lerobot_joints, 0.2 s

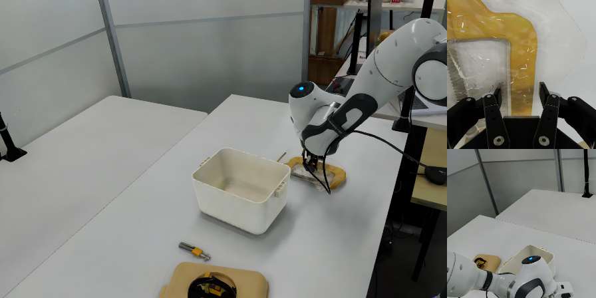R joints -10 12 -16 -128 -28 143 -6, 485 -296 20, -6 -34 -94, 3 -94 34, 55. Camera 138 710 787, 49 -67 -55, -83 -55 -7
{"j1.pos": -10.3, "j2.pos": 12.5, "j3.pos": -15.9, "j4.pos": -127.8, "j5.pos": -27.6, "j6.pos": 142.8, "j7.pos": -5.5, "grip.pos": 62}

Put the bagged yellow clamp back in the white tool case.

{"j1.pos": -10.3, "j2.pos": 12.4, "j3.pos": -15.9, "j4.pos": -127.8, "j5.pos": -27.7, "j6.pos": 142.9, "j7.pos": -5.5, "grip.pos": 17}
